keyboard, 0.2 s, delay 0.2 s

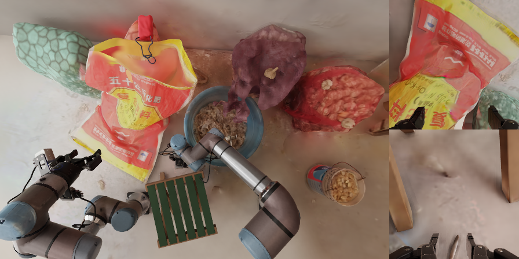R -66 1043 -151, 0 90 -43, -100 2 5, 41. L -414 656 -55, 0 88 48, -100 0 0, 87. Camera 1095, 1 100 5, 100 -1 0

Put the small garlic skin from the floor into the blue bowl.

R> f2 x4
